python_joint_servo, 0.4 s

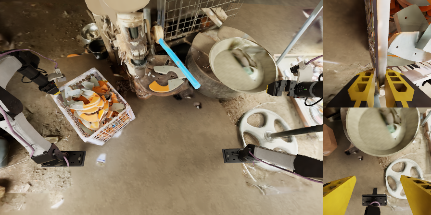R joints -14 77 97 -83 -6 -11, 275 -546 450, 47 0 -88, -2 -100 -1, 94. L joints 16 127 108 -84 9 66, 370 579 222, -16 -21 -96, -74 -62 26, 14. Camera 8 13 927, 35 -6 -93, -2 -100 6
right.servo_j([-0.237, 1.342, 1.689, -1.440, -0.110, -0.183])
right.gripper.move(0.094)
left.servo_j([0.281, 2.214, 1.888, -1.463, 0.158, 1.160])
left.gripper.move(0.014)

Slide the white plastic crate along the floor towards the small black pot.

left.servo_j([0.350, 2.200, 1.936, -1.425, 0.182, 1.150])
left.gripper.move(0.000)
